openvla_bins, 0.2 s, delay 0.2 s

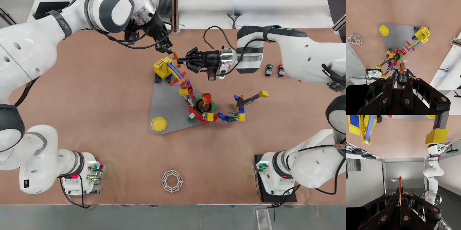R 33 -247 816, -100 3 5, 1 93 -36, 5. L -13 -278 738, 43 31 85, -2 -94 35, 28. Camera 1058, 0 -34 -94

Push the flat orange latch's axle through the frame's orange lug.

128 128 128 128 128 128 0 131 130 133 128 128 128 83
